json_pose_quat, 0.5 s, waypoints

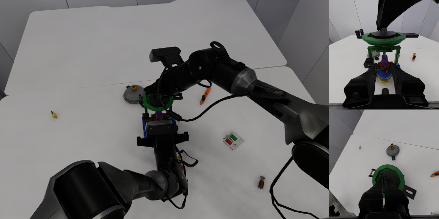R 448 20 194, 38 47 -79, 44 -85 -29, 0. L 407 17 103, 97 3 -25, 3 -100 -2, 33. Camera 14 44 688, 60 -6 -80, -10 -99 0
{"right": {"position": [0.448, 0.020, 0.194], "rotation": [0.207, -0.929, -0.181, -0.247], "gripper": 0.000}, "left": {"position": [0.407, 0.017, 0.103], "rotation": [0.017, -0.791, -0.003, -0.612], "gripper": 0.033}}

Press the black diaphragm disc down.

{"right": {"position": [0.448, 0.020, 0.207], "rotation": [0.209, -0.929, -0.181, -0.248]}, "left": {"gripper": 0.034}}
